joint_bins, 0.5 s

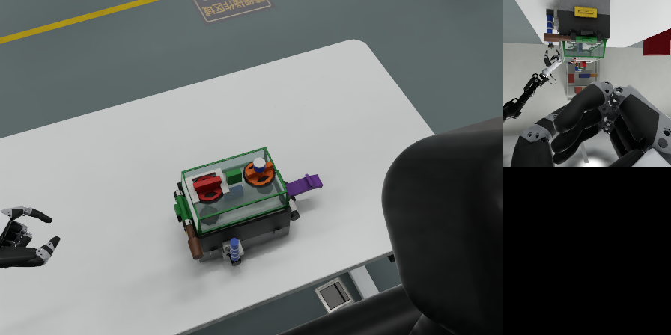R joints 56 -69 -27 63 -76 -15 35, 322 -442 58, -11 65 -75, 99 16 -1, 56, tips -69 105 189, -74 180 204, -73 119 151, -92 124 140, -112 129 130. L joints -57 70 4 -78 34 -5 -25, 439 322 244, 14 -95 -27, 99 15 0, 32, tips 49 112 185, 52 180 196, 53 126 143, 74 131 135, 94 134 126. Camera -26 173 968, 51 -22 -83, -39 -92 0

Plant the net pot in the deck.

124 132 127 133 128 122 119 168 128 128 128 128 128 128 128 128 128 128 128 128 128 128 128 128 128 128 128 128 128 128 99 128 128 128 128 128 128 128 128 128 128 128 128 128 128 128
